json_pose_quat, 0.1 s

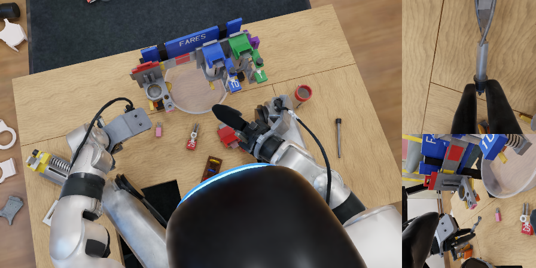R 253 -80 346, 82 36 -44, -29 -40 -87, 85. L 325 169 224, 14 -7 -99, -98 -14 -13, 9. Camera 118 34 942, 21 -9 -97, -38 -92 0
{"right": {"position": [0.253, -0.080, 0.346], "rotation": [0.401, -0.764, 0.372, -0.342], "gripper": 0.085}, "left": {"position": [0.325, 0.169, 0.224], "rotation": [0.018, -0.750, 0.657, -0.075], "gripper": 0.009}}

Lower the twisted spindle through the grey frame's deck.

{"right": {"position": [0.256, -0.080, 0.353], "rotation": [0.390, -0.776, 0.325, -0.374], "gripper": 0.043}, "left": {"position": [0.322, 0.137, 0.230], "rotation": [-0.020, -0.716, 0.688, -0.117], "gripper": 0.000}}
